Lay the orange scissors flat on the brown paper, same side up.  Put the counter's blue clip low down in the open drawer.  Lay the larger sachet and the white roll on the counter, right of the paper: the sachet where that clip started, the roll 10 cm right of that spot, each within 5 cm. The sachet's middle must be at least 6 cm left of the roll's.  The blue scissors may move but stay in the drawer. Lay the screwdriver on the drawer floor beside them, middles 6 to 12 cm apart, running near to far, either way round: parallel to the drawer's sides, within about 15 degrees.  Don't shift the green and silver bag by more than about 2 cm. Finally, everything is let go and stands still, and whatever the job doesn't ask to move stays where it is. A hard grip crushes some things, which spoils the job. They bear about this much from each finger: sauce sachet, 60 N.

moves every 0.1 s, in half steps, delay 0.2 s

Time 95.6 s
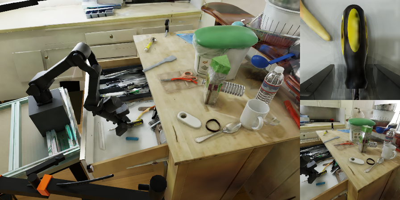C542 R481694411565573518527500404038

R485438519501498508500
R472442536502496514500
R447454568504490528496
R430462587506488538500
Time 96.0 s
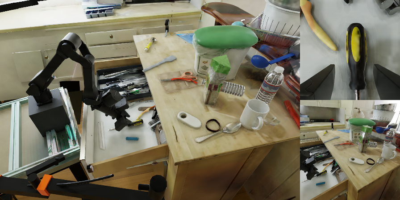C542 R479684414563575519528501404038

R421468596507486543494
R423468592505486542500
R445474571504490531500
R461482551503494522500
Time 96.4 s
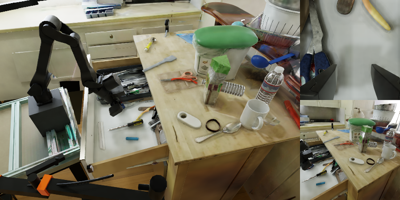C542 R466676430540588527535512407031

R483492522501498511500
R495496509
hold
hold
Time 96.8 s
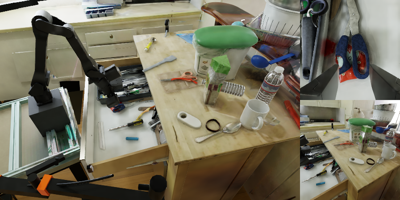C542 R459672439526592529536519409030

hold
R515514509
R529530518500502497500
R547548531501504498500
R557558537
R555558537500504500500
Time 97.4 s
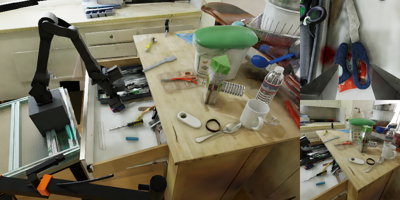C542 R464678442528592529536518408030

R545554533
R527548521
R517542513
R508532506
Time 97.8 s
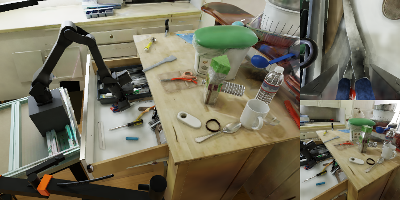C542 R472688448528592528534518408030

R503524502
R500512500
R500504500
hold
